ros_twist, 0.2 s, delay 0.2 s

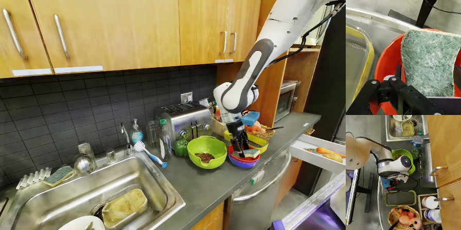R 351 48 208, -38 -15 -91, -40 92 1, 72. Camera -16 584 630, 85 -39 -35, -44 -90 -6

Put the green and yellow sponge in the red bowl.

twist: {linear: {x: 0.000, y: 0.000, z: 0.000}, angular: {x: 0.00, y: 0.00, z: 0.00}}
gripper: {position: 0.032}
